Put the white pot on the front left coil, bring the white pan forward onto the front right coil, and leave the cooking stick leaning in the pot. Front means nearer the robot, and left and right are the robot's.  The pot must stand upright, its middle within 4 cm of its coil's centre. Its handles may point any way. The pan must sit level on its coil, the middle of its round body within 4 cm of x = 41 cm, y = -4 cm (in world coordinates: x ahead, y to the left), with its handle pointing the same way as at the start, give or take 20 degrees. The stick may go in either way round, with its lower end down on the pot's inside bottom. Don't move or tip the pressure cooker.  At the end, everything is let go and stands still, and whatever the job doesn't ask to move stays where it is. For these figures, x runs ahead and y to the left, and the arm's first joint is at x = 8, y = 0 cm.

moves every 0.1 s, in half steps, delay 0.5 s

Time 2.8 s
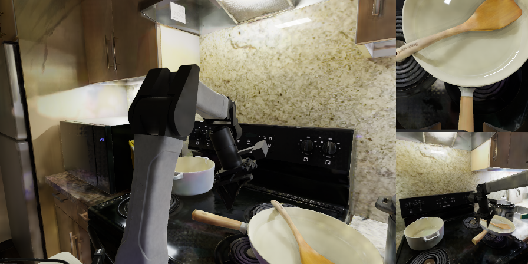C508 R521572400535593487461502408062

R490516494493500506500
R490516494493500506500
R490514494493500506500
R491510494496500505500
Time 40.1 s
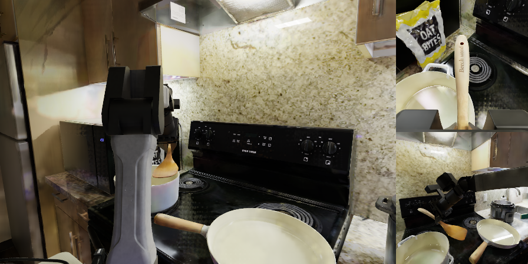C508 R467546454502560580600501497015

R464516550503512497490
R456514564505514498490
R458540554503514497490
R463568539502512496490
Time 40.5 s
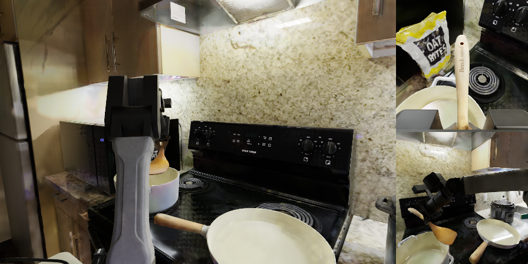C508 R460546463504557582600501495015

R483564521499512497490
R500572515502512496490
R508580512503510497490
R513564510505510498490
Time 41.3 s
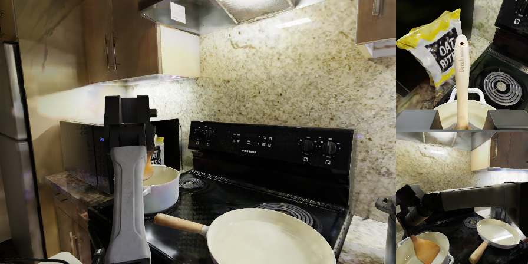C508 R447559473507556582600500491015

R507518516513506499490
R507522514513506499490
R510532508509506499490
R510534506507506499490
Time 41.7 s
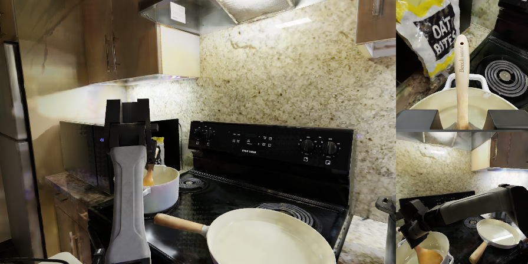C508 R447572471508559580600499491015

R510530508507506499490
R509524510507506499490
R508520507505506498490
R509520506503506497490
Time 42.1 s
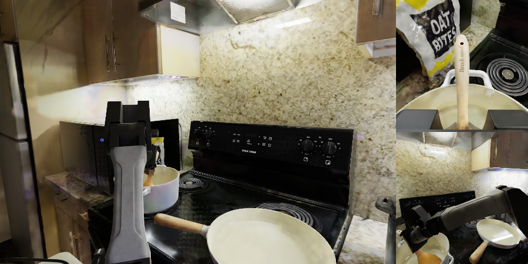C508 R447575472508556582600500491015

R509522504501506498490
R511524500499506497528
R511524500499506497528
R509522499499506497526
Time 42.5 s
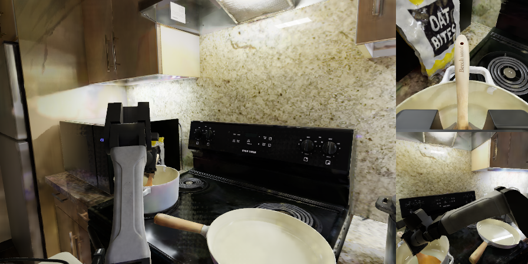C508 R447577473507554584600501491014

R507516499499504497505
R503496488
R500474478
R496438462
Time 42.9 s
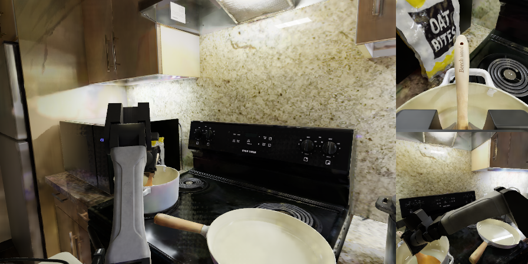C508 R447577473508553584600501490026

R496396446
R492350434506500502531
R490356451509498504531
R490356446507498503519
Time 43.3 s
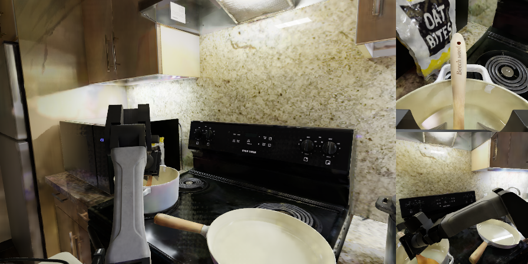C508 R449581472511555583599499488043

R494380439
R495392429494500498500
R493400437
R495400448
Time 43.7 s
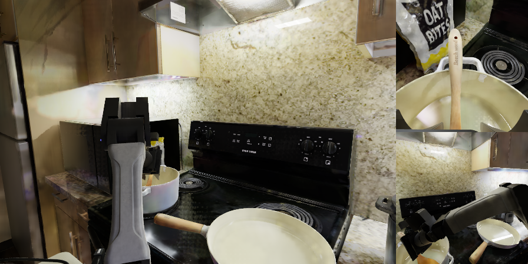C508 R448570466511554583599500487075

R499418465
R504438474
R504452480
R500456483
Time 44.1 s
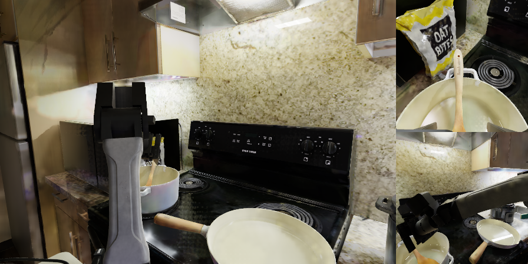C508 R447558459511555583599499487074

R500452485
R501452487
R500452489506498502500
R499458493506498502500
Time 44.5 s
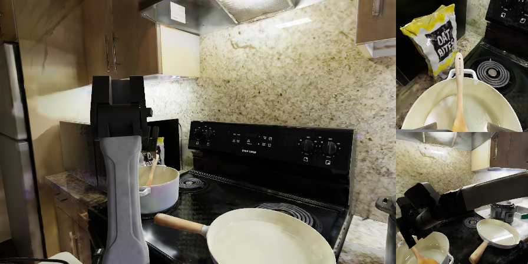C508 R447553457512555583599499487074

R497476497
hold
R498516499
R498520499
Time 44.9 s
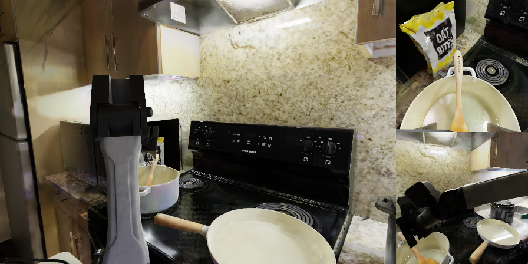C508 R447551455512555583599498487074

R497518501
R497516501
R497516501
R497516501
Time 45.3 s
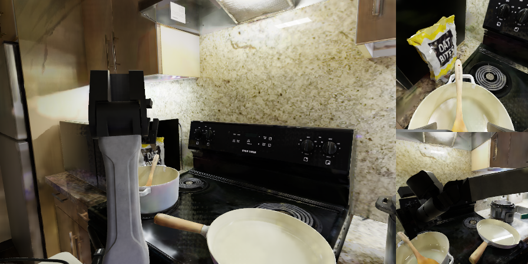C508 R447545455511552584599500487074

R499516502
R499516502
R499516502
R499514502
R499512502
R500508500
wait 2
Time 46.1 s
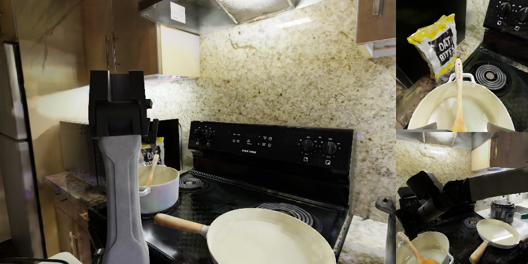C508 R447546455511553584599500487074

R499494502
R499494502
R499494502
R499494502
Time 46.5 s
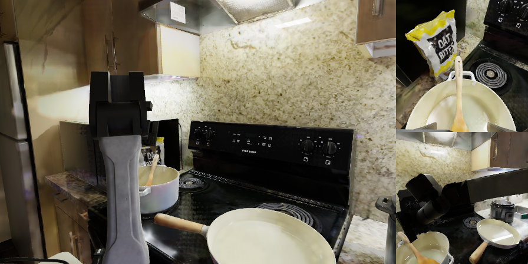C508 R447548455511554583599499487074

R499494502
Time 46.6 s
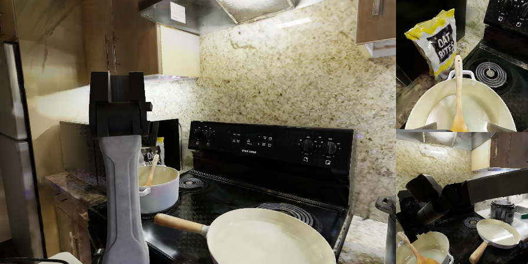C508 R447548455511554583599499487074

done
